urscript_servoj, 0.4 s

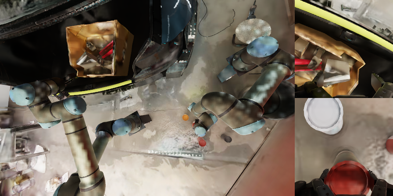R joints 197 -22 101 -168 -90 48, -294 26 127, 0 -1 -100, -87 50 0, 71. L joints 73 -126 113 -105 -81 -15, 379 542 860, 47 2 -88, -2 100 2, 87. Camera -86 63 1444, 21 19 -96, -47 -84 -27
servoj([3.4412, -0.3919, 1.7598, -2.9386, -1.5773, 0.8325]) # right
rq_move(50) # right
servoj([1.2781, -2.1989, 1.9719, -1.8274, -1.4216, -0.2549]) # left
rq_move(0) # left

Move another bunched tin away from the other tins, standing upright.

servoj([3.4417, -0.4261, 1.7768, -2.9244, -1.5773, 0.8325]) # right
rq_move(166) # right
